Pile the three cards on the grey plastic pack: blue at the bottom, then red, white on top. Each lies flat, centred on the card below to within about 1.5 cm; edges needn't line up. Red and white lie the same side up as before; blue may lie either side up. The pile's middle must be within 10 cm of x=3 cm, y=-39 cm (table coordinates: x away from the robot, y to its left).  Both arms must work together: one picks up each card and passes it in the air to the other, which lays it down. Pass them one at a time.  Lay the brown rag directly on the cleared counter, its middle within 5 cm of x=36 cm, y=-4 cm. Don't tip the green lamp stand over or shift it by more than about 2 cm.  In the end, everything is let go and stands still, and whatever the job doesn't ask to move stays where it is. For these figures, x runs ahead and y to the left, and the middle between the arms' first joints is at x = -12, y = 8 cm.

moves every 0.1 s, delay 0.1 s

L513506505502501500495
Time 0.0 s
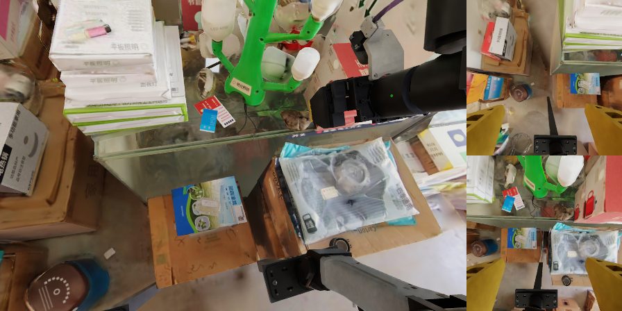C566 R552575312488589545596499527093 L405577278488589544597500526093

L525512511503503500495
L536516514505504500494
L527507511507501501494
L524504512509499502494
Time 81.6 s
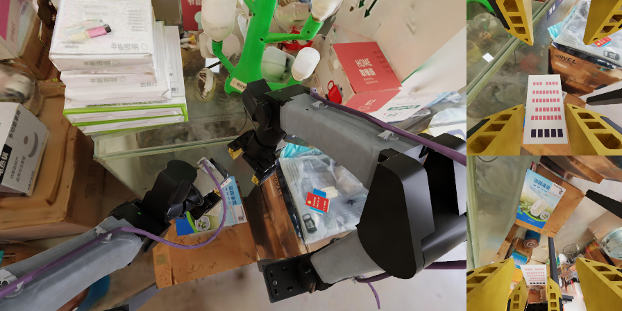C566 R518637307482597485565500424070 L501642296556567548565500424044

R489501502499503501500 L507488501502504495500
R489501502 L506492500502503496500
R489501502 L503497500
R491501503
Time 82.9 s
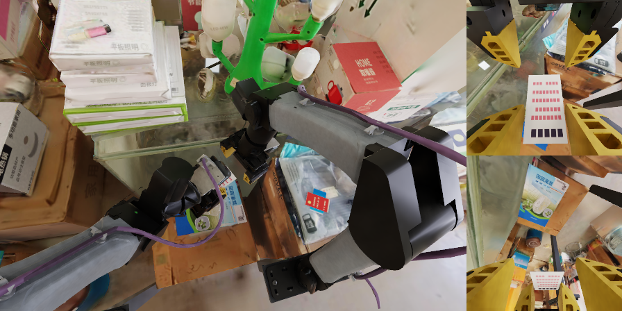C566 R514637308481597484563500422070 L504638297562562548562499421044

L499503500
L499502500
L499502500
L499502500
R497501495500500499500 L499502500
R494502491500500498500 L499502500
R495502491 L499502500
R496502491 L499502500
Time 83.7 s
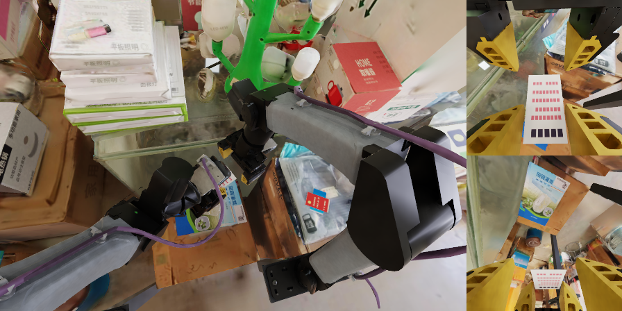C566 R511637307481597484564500423070 L503638297562562548562499421044

R498502492 L499502500
R498502491 L499502500
R498501490 L499502499
R499501490 L499502499
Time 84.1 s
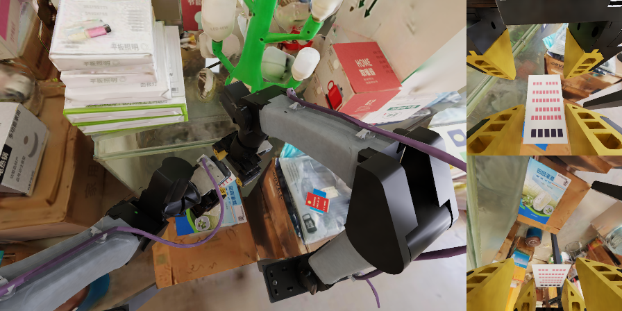C566 R509637305481597484564500423070 L503638297562562548562499421044

R499501489 L499502499
R500501490
R503501492
R505501493
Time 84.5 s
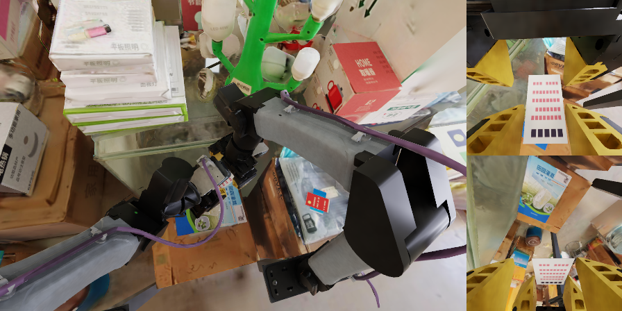C566 R506637304481597484564500423070 L503638297562562548562499421044

R506501494
R506501494
R507501494
R506499495
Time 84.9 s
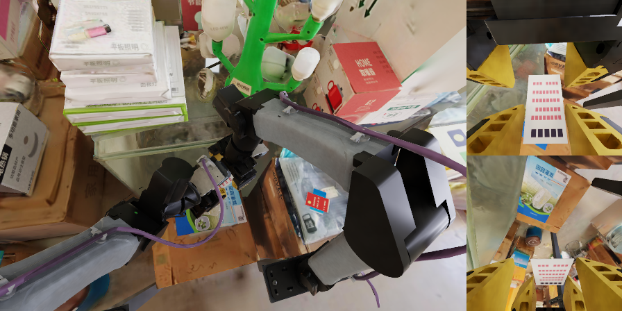C566 R507638303482597483563498422070 L503638296562562548562499421044

R503497498
R501496501
R501498501
hold
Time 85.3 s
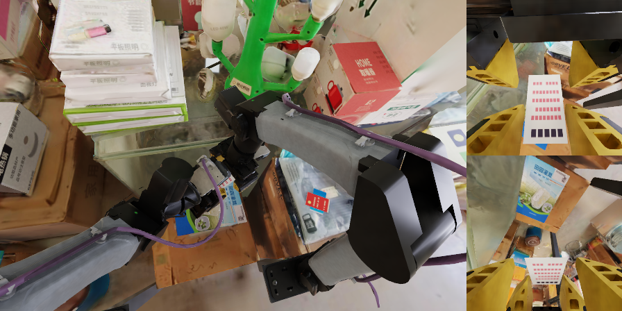C566 R507637302481597484563500422070 L503638296562562548562499421044

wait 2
R501501500500500499495
R501501500500500499495
R501501500500500499494
R501501500500500499494
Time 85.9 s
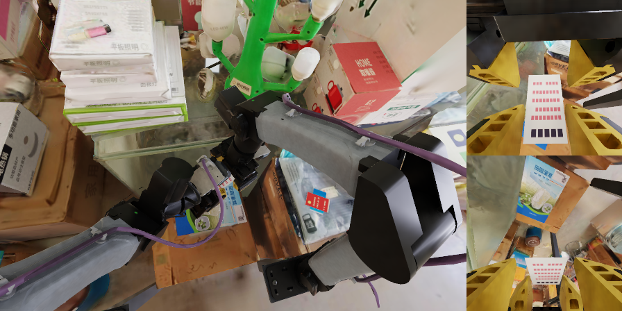C566 R508637302481597484563500422064 L503638296562562548562499421044

R501501500500500499494
R500500499500500500494
R500500499500500500494
R500500499500500500494
